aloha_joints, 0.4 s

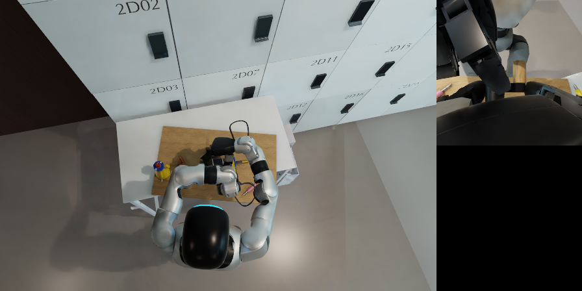R joints -69 -27 48 47 20 -45 59, 275 4 208, -68 17 -71, 4 98 20, 47, tips -29 53 137, -29 107 128, -55 42 57. L joints -98 7 -79 14 29 -76 -68, 271 -9 206, 83 52 -19, -26 7 -96, 21, tips 25 67 128, 30 97 126, 56 43 50. Camera -14 -21 1181, 36 2 -93, 8 -100 1
[-1.712, 0.122, -1.380, 0.249, 0.509, -1.335, -1.180, 0.22, 0.025, 0.067, 0.128, 0.030, 0.097, 0.126, 0.056, 0.043, 0.050, -1.211, -0.464, 0.837, 0.820, 0.353, -0.781, 1.029, 0.50, -0.029, 0.053, 0.137, -0.029, 0.107, 0.128, -0.055, 0.042, 0.057]

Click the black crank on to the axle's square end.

[-1.712, 0.122, -1.380, 0.249, 0.509, -1.335, -1.179, 0.00, 0.025, 0.067, 0.128, 0.030, 0.098, 0.126, 0.056, 0.043, 0.050, -1.211, -0.464, 0.837, 0.820, 0.353, -0.780, 1.030, 0.63, -0.029, 0.053, 0.137, -0.030, 0.112, 0.129, -0.055, 0.042, 0.057]
